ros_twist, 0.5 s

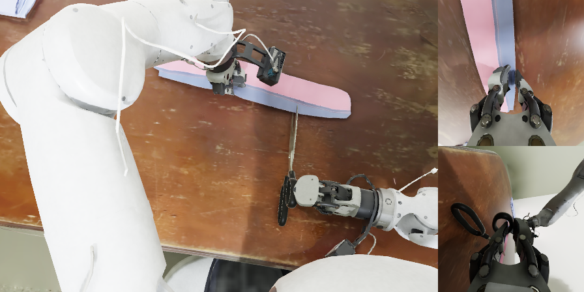R 247 32 105, 4 100 -5, 19 4 98, 10. L 463 182 50, -4 -31 -95, -99 14 0, 8. Camera 115 221 850, 26 -4 -97, 13 -99 7

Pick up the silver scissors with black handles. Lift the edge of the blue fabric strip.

right_twist: {linear: {x: -0.011, y: 0.000, z: -0.025}, angular: {x: 0.00, y: -0.11, z: 0.00}}
right_gripper: {position: 0.000}
left_twist: {linear: {x: 0.000, y: 0.000, z: 0.000}, angular: {x: 0.00, y: 0.00, z: 0.00}}
left_gripper: {position: 0.000}
